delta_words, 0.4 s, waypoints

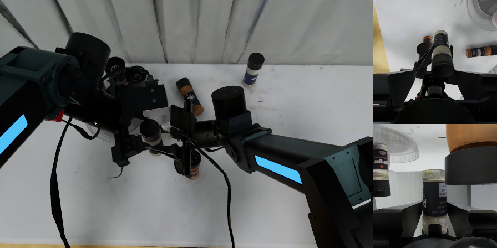R -74 574 239, -96 28 1, -2 -2 -100, 37. L -83 499 225, 49 87 7, -19 3 98, 64. Camera 719, -1 90 44, 100 1 0

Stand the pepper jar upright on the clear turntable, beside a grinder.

R left 1 up 3 tipaway 1 ccw 1 tipleft 1 close 18 L right 5 down 7 away 10 tipaway 3 cw 1 tipright 1 open 1
